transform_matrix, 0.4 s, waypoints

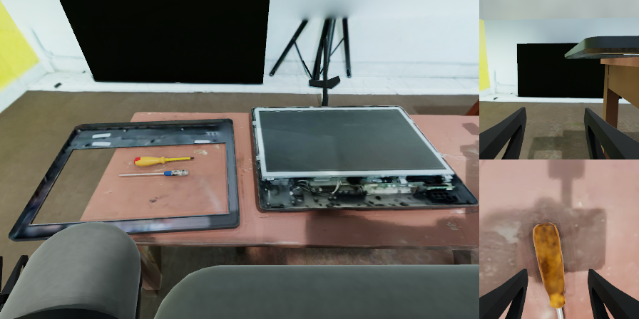R 489 -666 60, 44 -9 -89, 7 -99 14, 53. L 246 560 -56, 94 4 32, 5 -100 -1, 51. Base. Camera 63 61 482, 67 -1 -74, 0 -100 1
right matrix: 0.894 0.068 0.442 0.489 0.120 -0.988 -0.092 -0.666 0.431 0.136 -0.892 0.060; gripper: 0.053
left matrix: -0.323 0.051 0.945 0.246 -0.026 -0.999 0.045 0.560 0.946 -0.010 0.324 -0.056; gripper: 0.051
base: 0.000 0.000 0.000

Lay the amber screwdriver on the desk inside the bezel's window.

right matrix: 0.914 0.064 0.401 0.488 0.124 -0.984 -0.125 -0.668 0.386 0.164 -0.908 0.050; gripper: 0.054
left matrix: -0.322 0.050 0.945 0.246 -0.025 -0.999 0.044 0.560 0.946 -0.010 0.323 -0.056; gripper: 0.052
